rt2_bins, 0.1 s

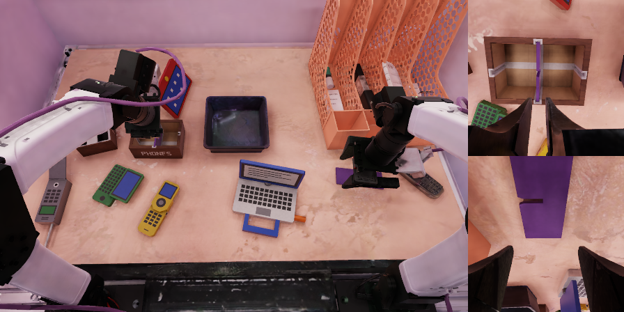R 291 -276 40, -1 -1 -100, -99 14 1, 74. L 375 212 99, 50 3 -87, 1 -100 -2, 16. Camera -24 18 701, 48 -1 -88, -1 -100 0

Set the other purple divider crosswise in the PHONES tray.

0 129 128 125 128 128 128 39 128 128 128 128 128 128 207
